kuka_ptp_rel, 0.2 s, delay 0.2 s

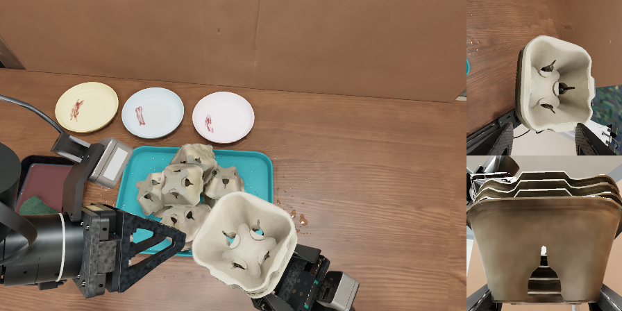R joints 29 39 8 77 -29 23, 143 -79 398, 30 72 63, 90 -42 5, 59. L joints -45 74 123 -84 21 -44, 138 30 491, 28 -80 -53, -34 -60 72, 43. Camera 51 -42 847, 47 2 -88, 7 -100 2

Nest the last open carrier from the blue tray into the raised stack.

R: PTP_REL {A1 0.36, A2 -0.44, A3 0.56, A4 -0.19, A5 -0.23, A6 0.94}
R: GRIP(53.0)
L: PTP_REL {A1 -1.87, A2 -0.05, A3 0.56, A4 -0.28, A5 -1.67, A6 -1.50}
L: GRIP(43.3)
